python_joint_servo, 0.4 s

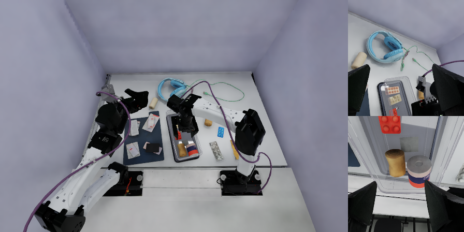R joints 50 110 91 -68 -3 41, 198 -17 109, -1 7 -100, 16 -98 -7, 75. L joints -21 43 40 3 -11 -39, 304 200 320, 98 -17 -1, -13 -77 62, 96. Camera -114 37 846, 51 0 -86, 0 -100 0
right.servo_j([0.875, 1.922, 1.589, -1.187, -0.046, 0.719])
right.gripper.move(0.075)
left.servo_j([-0.367, 0.751, 0.694, 0.055, -0.188, -0.674])
left.gripper.move(0.096)

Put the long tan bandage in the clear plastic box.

right.servo_j([0.720, 1.852, 1.529, -1.148, 0.045, 0.667])
right.gripper.move(0.076)
